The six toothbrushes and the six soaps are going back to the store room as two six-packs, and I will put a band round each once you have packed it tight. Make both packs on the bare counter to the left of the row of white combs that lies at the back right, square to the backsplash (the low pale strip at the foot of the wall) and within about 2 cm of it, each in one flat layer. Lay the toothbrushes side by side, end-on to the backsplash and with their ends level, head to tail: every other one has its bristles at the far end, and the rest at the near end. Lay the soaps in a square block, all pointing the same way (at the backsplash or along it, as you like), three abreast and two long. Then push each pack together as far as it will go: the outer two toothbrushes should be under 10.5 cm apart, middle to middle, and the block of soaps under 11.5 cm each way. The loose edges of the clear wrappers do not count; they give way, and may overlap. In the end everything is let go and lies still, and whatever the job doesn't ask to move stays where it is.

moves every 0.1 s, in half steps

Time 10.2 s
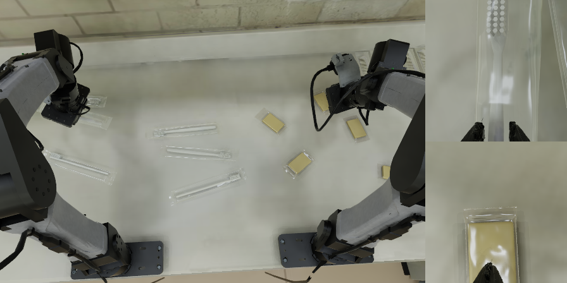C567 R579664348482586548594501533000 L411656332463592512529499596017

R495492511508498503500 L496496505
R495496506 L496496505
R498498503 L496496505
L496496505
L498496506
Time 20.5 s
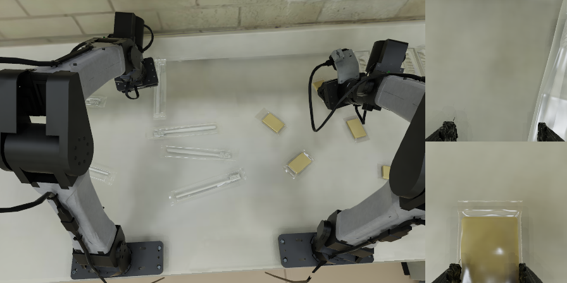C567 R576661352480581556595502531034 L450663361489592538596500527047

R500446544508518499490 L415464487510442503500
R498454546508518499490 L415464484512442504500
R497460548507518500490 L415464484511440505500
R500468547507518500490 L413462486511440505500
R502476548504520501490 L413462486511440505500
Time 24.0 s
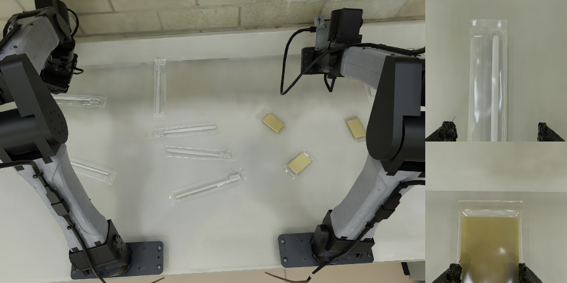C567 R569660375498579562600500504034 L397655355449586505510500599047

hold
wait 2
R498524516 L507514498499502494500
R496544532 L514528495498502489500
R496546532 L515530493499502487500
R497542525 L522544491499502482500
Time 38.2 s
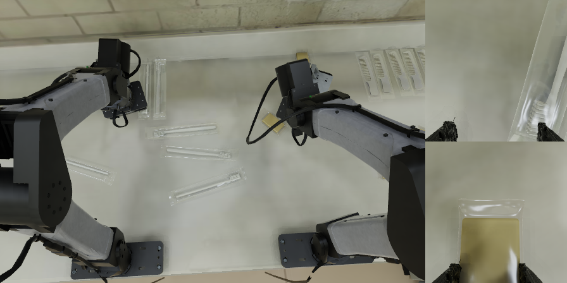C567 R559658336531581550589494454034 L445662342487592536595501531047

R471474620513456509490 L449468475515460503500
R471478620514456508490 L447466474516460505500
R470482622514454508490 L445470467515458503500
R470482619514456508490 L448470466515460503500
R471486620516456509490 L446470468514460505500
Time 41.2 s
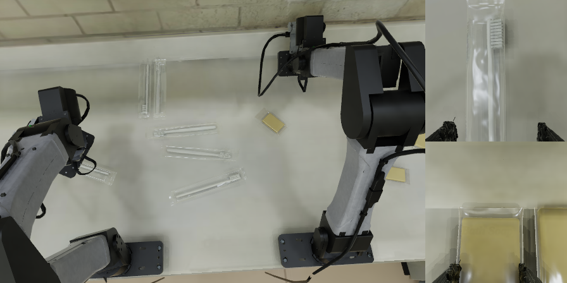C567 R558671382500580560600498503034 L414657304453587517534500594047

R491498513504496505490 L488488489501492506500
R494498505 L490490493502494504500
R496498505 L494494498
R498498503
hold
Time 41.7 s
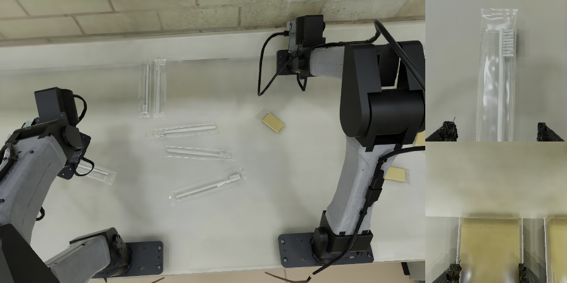C567 R557671383497579561600501505034 L412655303451586516530500595047

hold
hold
R502498501501500498514
R502498501501500498506
hold
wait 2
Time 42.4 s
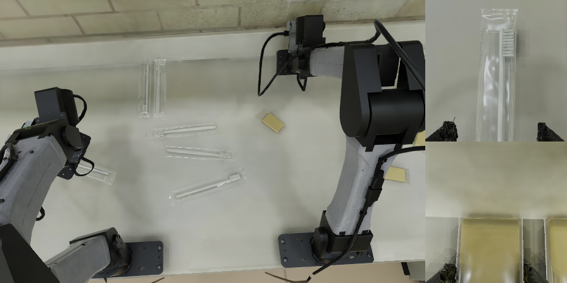C567 R557671383497579561600500505039 L412655303451586516530500595047

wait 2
R500488500
R501478498
R499460494
R500442490
R498426479
R497410470502496501500
R492420450503486500500 L503506500500500497500
R487448423500476500500 L504512501499500494500
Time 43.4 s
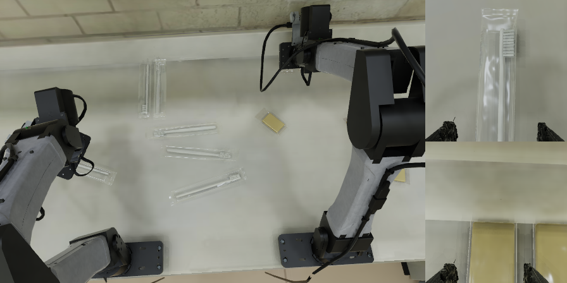C567 R556661381495577563600500508039 L412655303451586516530500595047

R484482397496466499523 L506518499498502493500
R481500387493462500523 L508524499495502489500
R481494404497464500512 L511528498495502489500
R478482412503462502500 L513530499497502488500
R475476412505460504500 L514530501497502488500
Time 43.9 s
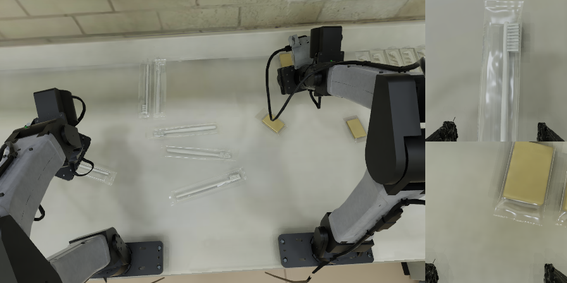C567 R554662362484580557596500528062 L413658302454587514529501596047

R477480416505464504500 L513532499497502488500
R477482413505462504500 L513532499497504488500
R474486407503460502500 L512530501498504489500
R476490408502462501500 L513528502500504490500
R474492407500462503500 L510538503499504492500
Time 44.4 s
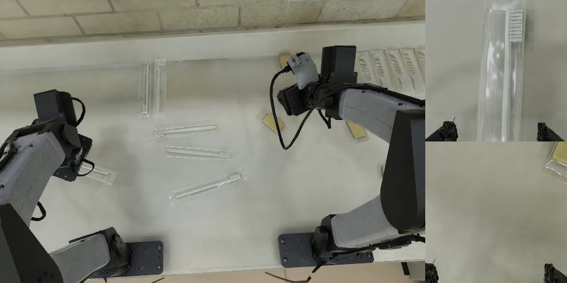C567 R551659348472578555588498548062 L413660302457590512529501596047

R474498407498464503500 L508544503499504494500
R477502406495468504500 L505548504499504494500
R478504415492472504500 L504542505
R480504423492476504500 L501534508502504497500
R481506431492478504500 L504530508504504498500
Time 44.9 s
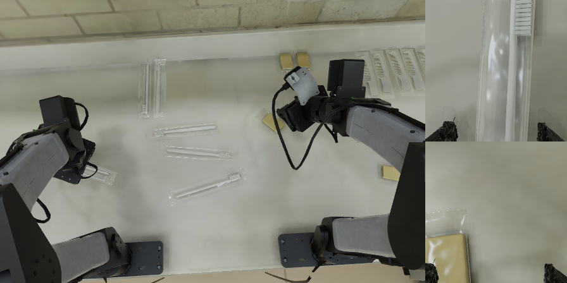C567 R549658337464578551579496561062 L413666301458590511528502596047

R483508435492482504500 L505528506502504497500
R487506441491486506500 L505526504502504497500
R487506443491488506500 L505524504
R487506446491488506500 L505526504500506497500
R486506445491488506500 L506526502500506497500
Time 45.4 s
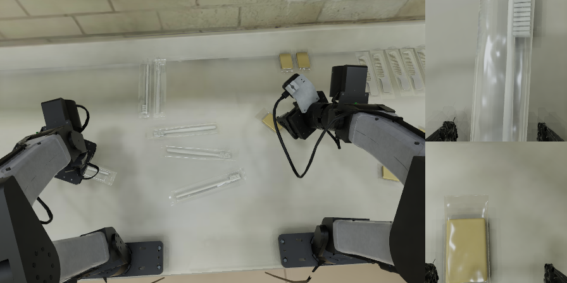C567 R548658333461578549574496567062 L413668302458590512528501596047

R486506448491490506500 L506524502500506497500
R488506452491492506500 L507520500
R489506457491494506500 L507518500
R491508461491496506500 L507516500
R490508463491496506500 L508518499498504496500
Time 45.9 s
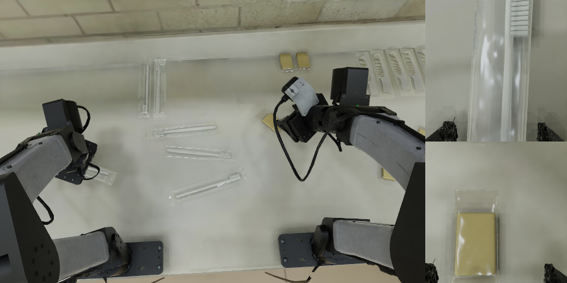C567 R548658331459578547572495569062 L413669302458590512529500596047

R490508463492498507500 L508516499498504496500
R490506466492498507500 L507514498
R491504471492498507500 L504508501
R495502484494500505500 L503504502
R497502490
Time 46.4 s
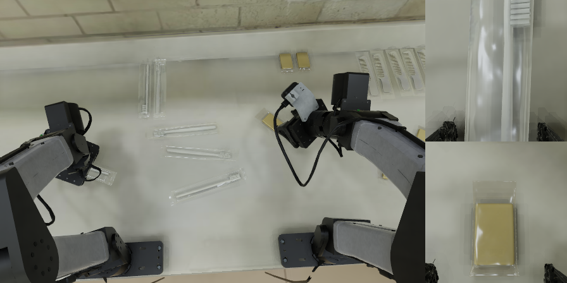C567 R547659327457578545571499570062 L414671302460591512530501595047

R499502494
hold
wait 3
R493518512
R486532522
R483542530501500498500
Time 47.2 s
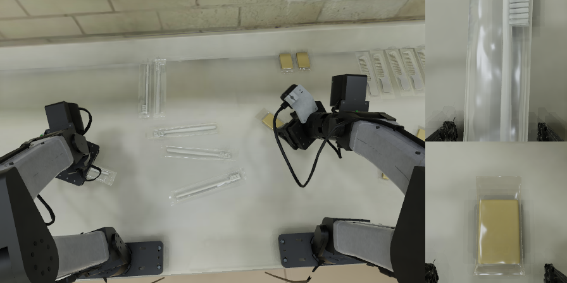C567 R546662327456579543571502570062 L414671302460591513530500595047

R485540534
R488530536507500498500
R493522537507502498500
R495518531507502498500
R497518525505502496500
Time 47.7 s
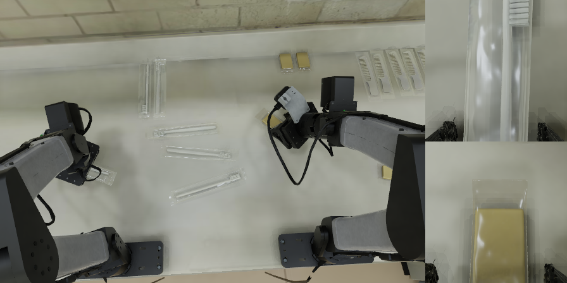C567 R544667330455579542570503571062 L414671302460591512530500595047

R496518522505504496500
R497522518505504496500
R498526516
R501526516
R501518518
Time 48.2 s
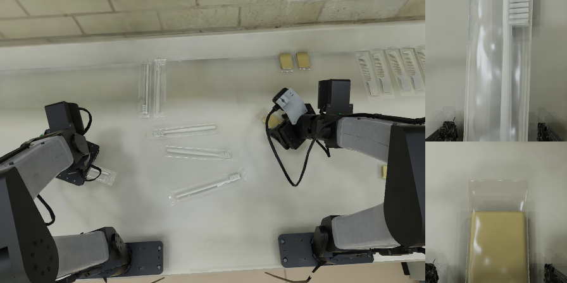C567 R543670330455578543570502571062 L414671302460591512530500595047

R501512516
R501510516
R501510513
R502512511
R500512510
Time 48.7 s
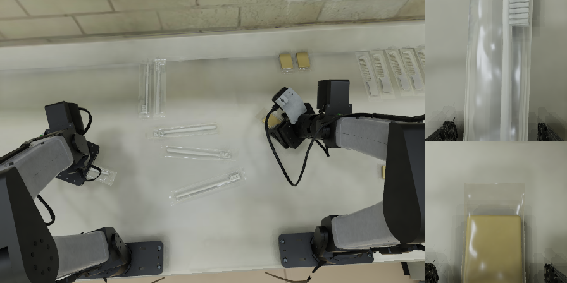C567 R543670331455578544571501571062 L414671302460591512530500595047

R501510508
R502504507
R504502505
hold
hold
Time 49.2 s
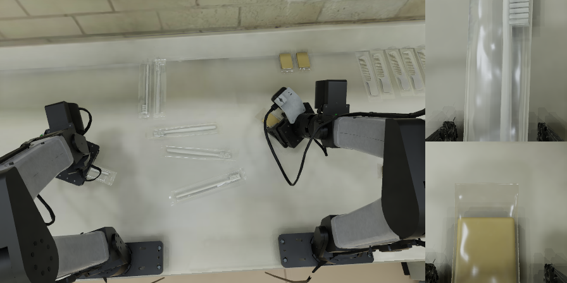C567 R544671332457578545572499570062 L414671302460591512530500595047

hold
hold
R498500499497498500460 L500500500500500500460
R498500499497498500460 L500500500500500500460
R498500499499498502460 L500500500500500500474
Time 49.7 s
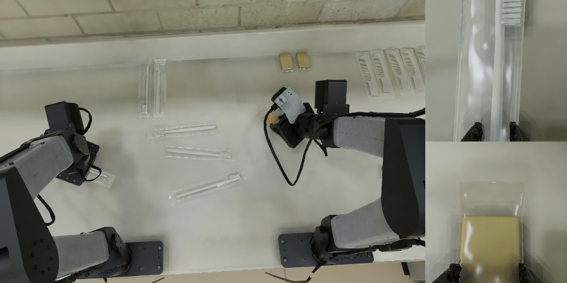C567 R544671332457578545572499570034 L414671302460591512530500595017

R498498499499498502468 L500500500500500500484
R498498499499498502468 L500500500500500500484
R498498499499498502468 L500498500500500500484
R498484499 L500486500
R498472499 L500472500
R498448503499502502490 L501446506502502501490
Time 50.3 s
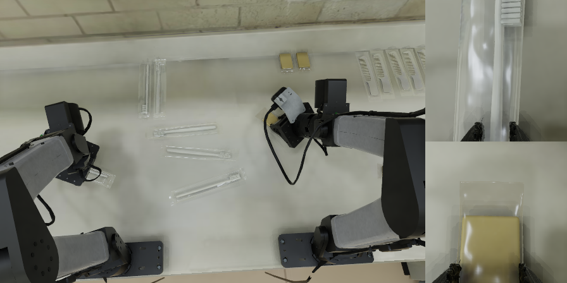C567 R544671332457579543572501570034 L414671302460591512530501595017

R498424509 L505424511502506501490
R499416529504510501490 L511412535504516501490
R501424546504520501490 L520414554504526501490
R503444550500528500490 L534424565503538500490
R505454554498532499490 L541428570501544498490
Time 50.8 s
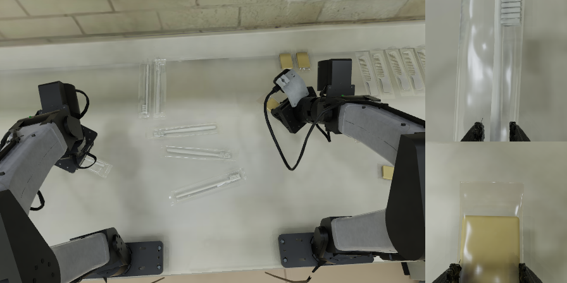C567 R543659338459578547576501565034 L417659309461591517541501591017

R508462550501530498490 L535440558501538498490
R509472559501534498490 L537454564501542498490
R510482564498538499490 L542468571498548499490
R510484554501532498490 L535478560498540499490
R511482563504534498490 L536478569503542500490
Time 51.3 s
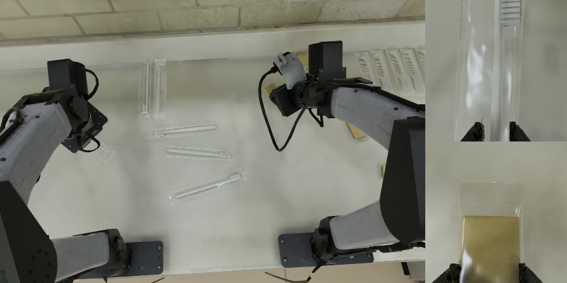C567 R543657346468580550586502552034 L423654319467591524562502579017

R512480568506538499490 L539478578506546499490
R510480587508542499490 L548476597506554499490
R510478594510544500490 L551474610510558497490
R512480598511546498490 L551472617514560498490
R513480601513546499490 L552474618514560498490
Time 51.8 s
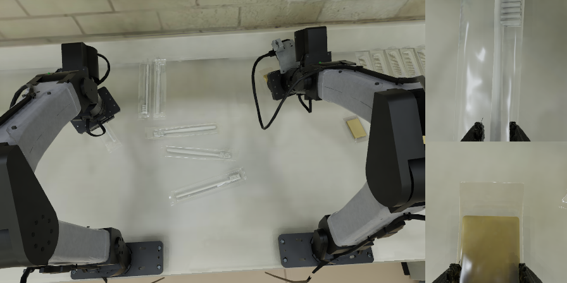C567 R543659358479582553594503533034 L430655331476593528582504557017

R513478577514536498490 L541472592514546498490
R514484575516536499490 L543478594514546498490
R514490579514538498490 L545482598514550498490
R510486574516532499490 L539482588517540497490
R508486570516530499490 L545484595517544497490
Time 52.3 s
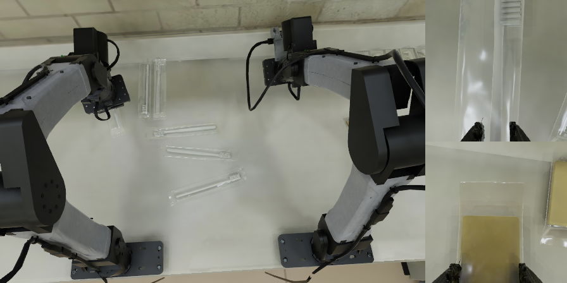C567 R543663368489583555599502516034 L436657342484594532594504535017

R510484567516530499490 L548486597517548497490
R508480563517526497490 L541482592517540497490
R510500554514520498490 L542484588518540496490
R513520547514514498490 L542484585516540495490
R513524549514510498490 L538502583516532495490
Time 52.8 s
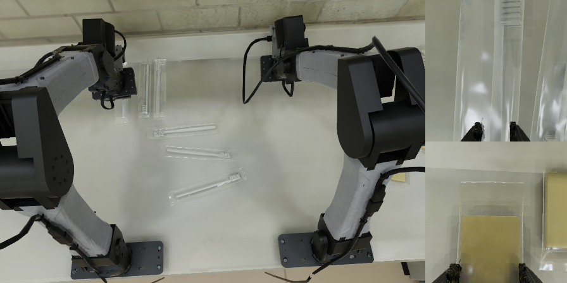C567 R544668373494583555600502508034 L441660352492594534599503515017

R512516548517508497490 L533516574516524495490
R509498549518508499490 L527520557515516496490
R508492543516508499490 L522514551517512497490
R509492539512506497490 L519508549518510496490
R511494533510506497490 L518506543515508496490
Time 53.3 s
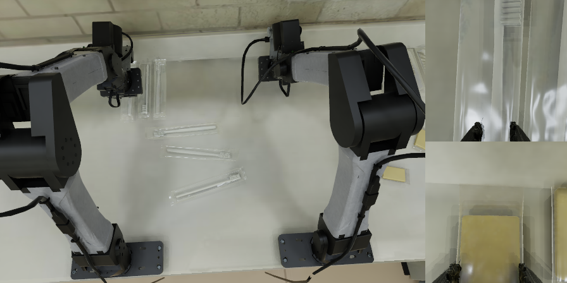C567 R543671377494581558600502508034 L443666357495593536600502509017

R511496528510506497490 L518510536512506497490
R511496523507506498490 L517508530511506495490
R512496524507506498490 L517506527511506495490
R512496524507508498490 L514506525511506495490
R512498524507506498490 L516512522511506495490
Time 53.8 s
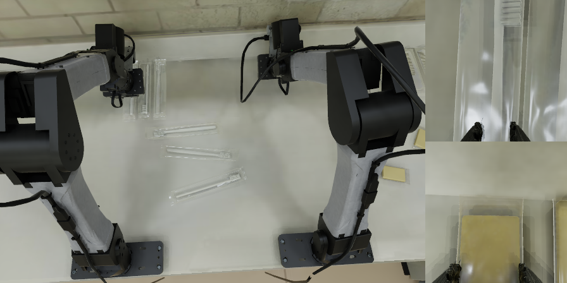C567 R543671379494580559600502508034 L443669359495593538600502508017

R512498524505506496490 L516516519508506496490
R513498522505506496490 L515510521508506496490
R513498519505506496490 L515504521508506496490
R514498515504506498490 L515502516508506496490
R515498513504506498490 L515502516507506498490
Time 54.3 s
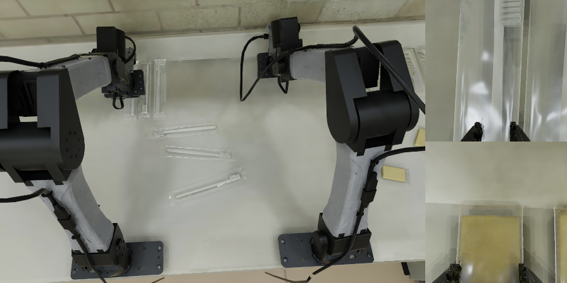C567 R543671380494580560600502508034 L444671360495592539600502508017

R514498515505506496490 L514502515505506496490
R515498513505506496490 L515502513505506496490
R513498512504506498490 L513502512505506496490
R513496509504506498490 L511500508504504498490
R510498507501506498490 L508500506
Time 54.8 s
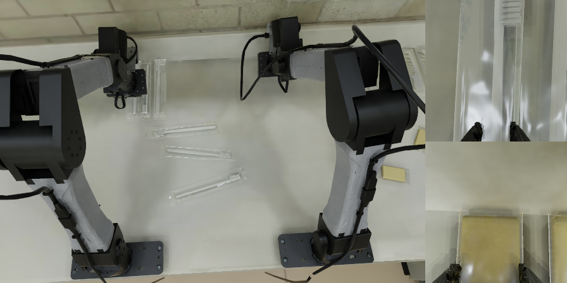C567 R544671382495579561600501507034 L445671361497591541600501506017

R506496505 L503498502
R503496502
hold
hold
hold
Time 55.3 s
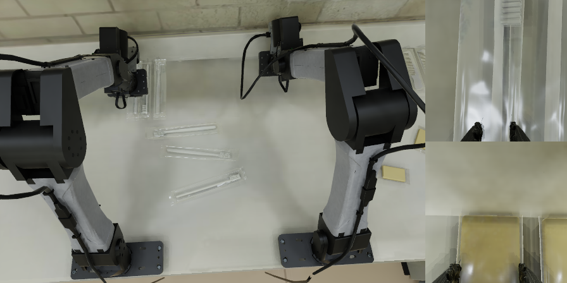C567 R545671382497579561600500504034 L446671361497591541600500506017

hold
hold
R498498499500498500514 L497498500500500500514
R498498499500498500506 L497498500500500500506
hold
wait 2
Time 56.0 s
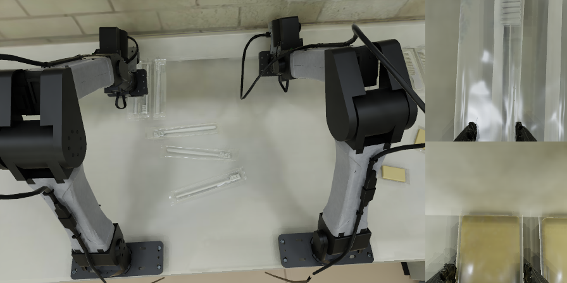C567 R545671382497579561600500504039 L446671361497591541600500506023

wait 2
R498488499 L500488500
R498478496 L500478500
R499460494 L501460496
R500442490 L499444494
R494426488504500501500 L503426492501502498500
R488410493509502502500 L506406495506504499500
R484426501512504501500 L515412493508516499500
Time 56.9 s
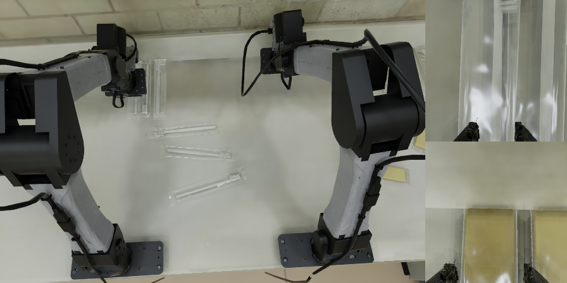C567 R545666380497580559600500504039 L446668359498592538600500505023

R485448504510506500500 L522430487508526499500
R484468505509506502461 L535452476507540500525
R481474506509506502461 L544468460504550501525
R478476509509508502485 L553476452503556500513
R479476512512508501500 L556474457506560499500
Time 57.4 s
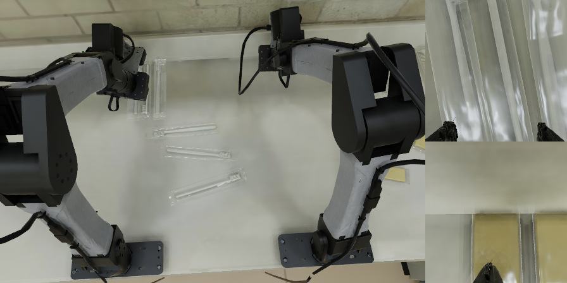C567 R543663380499579561600500501000 L451662354508591540598500480047

R478476513512508501500 L558470461508560496500
R478478516512508501500 L558470458508562496500
R479478519514508501500 L558470458508562496500
R479480522514508501500 L560470455508562496500
R479484522514510501500 L561472451506562495500
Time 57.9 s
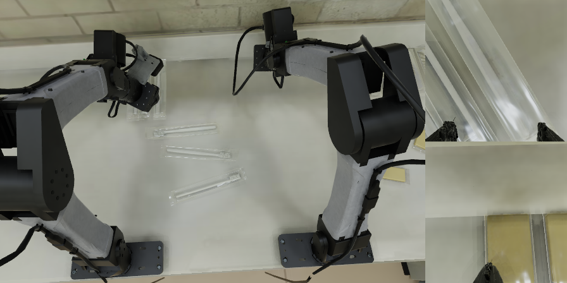C567 R541662380501578562600500498000 L460661348523590538585500447047

R479486525514510501500 L562476446504562495500
R479488525514510501500 L560476445504562495500
R479492525514508501500 L560478442502562494500
R479496522513508502500 L558478438502562494500
R479496522513508502500 L558478438500562493500
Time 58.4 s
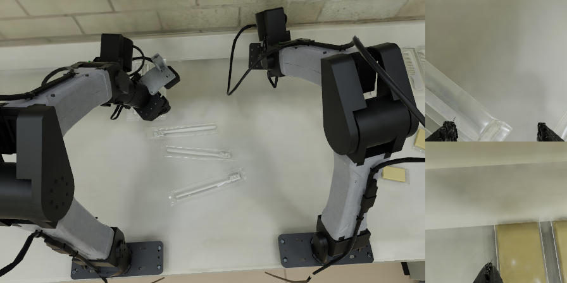C567 R538662381504576565600499495000 L469659341537588529561501421047

R479496522513508502500 L557478435500564493500
R479494522513508502500 L559476434500564493500
R482508521512508501500 L552474439498556493500
R486520519512506501500 L545474449498548493500
R489528519510504500500 L537472460499538492500
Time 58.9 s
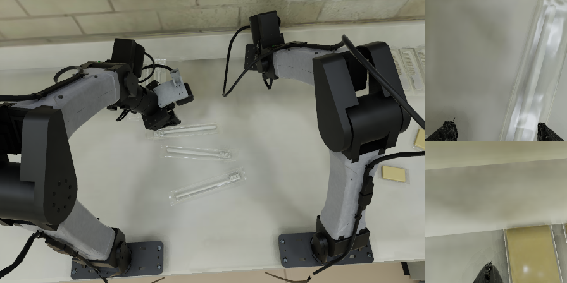C567 R537663383505575566600500492000 L477660333545588516533500406047

R491526516509504502500 L531470471500532493500
R492518511509502502500 L525470479500524493500
R491516508509502502500 L524472481498520493500
R492520507507502500500 L523474479498518493500
R493530502 L524476478496520495500
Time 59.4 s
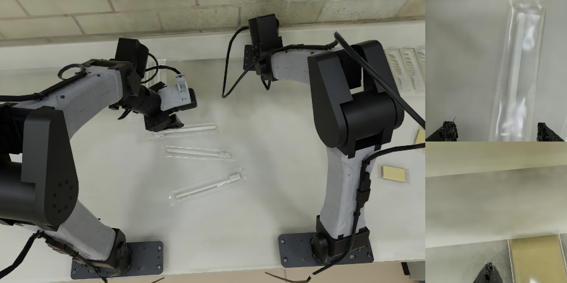C567 R536666385505573568600500492000 L480659330548587511519502402047

R494536498 L525476476495520494500
R494534498 L525476476495520494500
R495528496 L520480480495514494500
R495522496 L516484482494508495500
R495520494 L513484485492506494500
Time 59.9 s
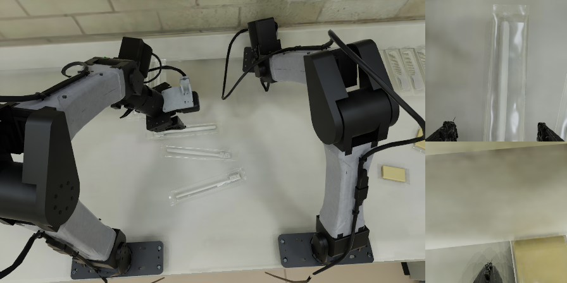C567 R536668385505573568600501492000 L482657329549587508511503401047

R495520494 L513484485492504494500
R496520492 L511484485492504494500
R496522492 L512484487492502494500
R498518493 L509486487494502495500
R497510498 L507492490494502498500
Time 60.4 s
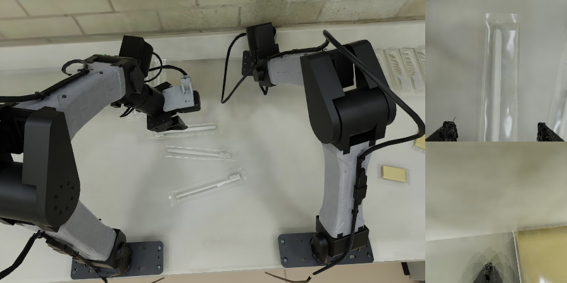C567 R536671384506573568600500492000 L483656328551586505509501400047

L503496492
hold
hold
hold
hold
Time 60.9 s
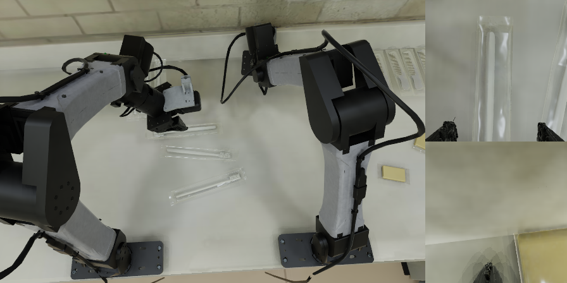C567 R536670385506572569600500491000 L484655327551586504509499400047

hold
R508502499 L492516504501500506500
R518502499 L485530507501500513500
R532500501 L481544509500500517500
R538498503 L475554511501498523500
R545498503 L479556512503498520500
R543498502 L485552514507500515500
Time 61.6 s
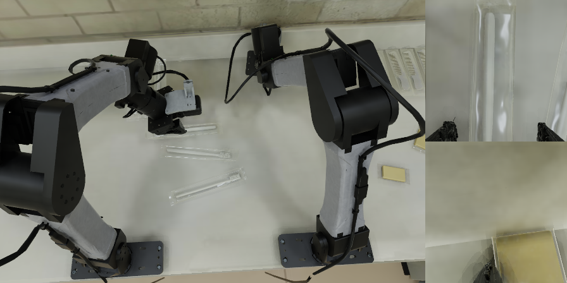C567 R540671385507571570599501489000 L482661327546589502509497400047

R534498498496494499500 L490550510506500512500
R525498496496494499500 L491550506503498510500
R522498494496494499500 L490546503504498508500
R520498493496494499500 L490544503502498507500
R523498492496494499500 L490542503502498507500
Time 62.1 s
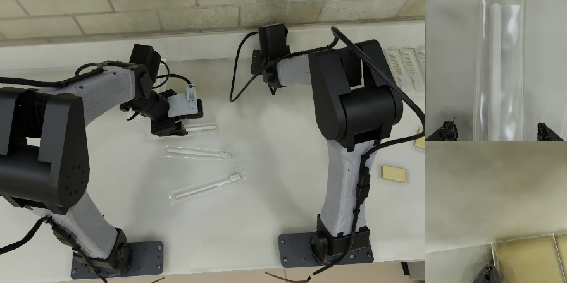C567 R543671386507570571599501489000 L483666328545589502508498400047

R526498492494494498500 L490542503502498507500
R526498492494494498500 L490540500502498507500
R522498491494494498500 L490534497502498507500
R515498489493494500500 L490528497501498508500
R511498488493494500500 L490526497501498508500
